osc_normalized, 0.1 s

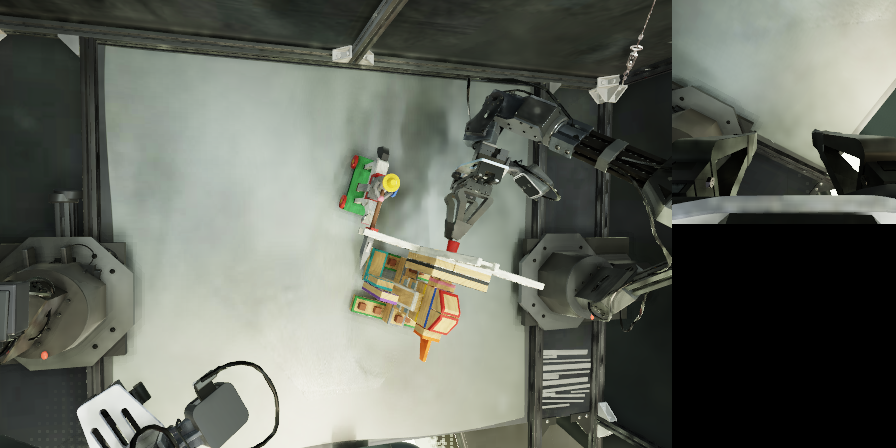R 111 -136 156, -95 31 1, -10 -27 -96, 32. L -110 303 198, -5 -2 -100, -85 -52 5, 50. Camera 144 198 711, -3 -24 -97, 1 -97 24

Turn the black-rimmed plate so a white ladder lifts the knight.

[-0.018, 0.004, -0.001, 0.000, 0.000, 0.000, -0.16, 0.000, 0.000, 0.000, 0.000, 0.000, 0.000, -0.84]
